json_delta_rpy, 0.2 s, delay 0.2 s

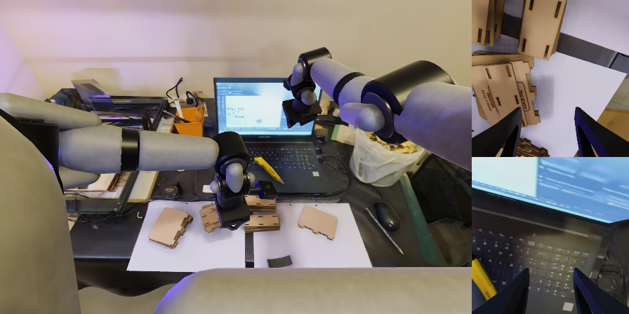R 667 -132 154, 31 0 -95, 23 -97 7, 39. L 363 73 87, 0 -1 -100, -96 -28 0, 47. Base. Camera 63 60 624, 70 0 -72, 0 -100 0

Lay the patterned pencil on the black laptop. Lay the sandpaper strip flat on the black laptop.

{"right": {"position": {"x": -0.9, "y": -3.2, "z": 2.1}, "rotation": {"roll": 1.1, "pitch": -0.5, "yaw": -1.5}, "grip": 0.45}, "left": {"grip": 0.53}}
